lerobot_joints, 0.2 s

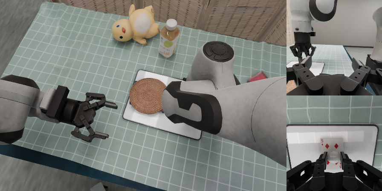R joints 14 25 5 -127 -3 151 65, 520 -71 45, -1 0 -100, -100 -2 1, 27. L joints 28 23 -2 -146 -68 87 124, 353 152 155, 6 -100 0, -100 -6 0, 85. Camera 192 3 785, 39 12 -91, 29 -96 0
{"right_j1.pos": 14.0, "right_j2.pos": 24.8, "right_j3.pos": 4.7, "right_j4.pos": -126.7, "right_j5.pos": -3.5, "right_j6.pos": 151.0, "right_j7.pos": 65.1, "right_grip.pos": 32, "left_j1.pos": 28.3, "left_j2.pos": 23.1, "left_j3.pos": -2.5, "left_j4.pos": -145.6, "left_j5.pos": -67.7, "left_j6.pos": 86.6, "left_j7.pos": 124.2, "left_grip.pos": 100}

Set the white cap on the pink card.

{"right_j1.pos": 14.4, "right_j2.pos": 26.1, "right_j3.pos": 4.4, "right_j4.pos": -125.7, "right_j5.pos": -4.0, "right_j6.pos": 151.6, "right_j7.pos": 65.7, "right_grip.pos": 0, "left_j1.pos": 28.3, "left_j2.pos": 23.1, "left_j3.pos": -2.5, "left_j4.pos": -145.6, "left_j5.pos": -67.7, "left_j6.pos": 86.6, "left_j7.pos": 124.2, "left_grip.pos": 100}
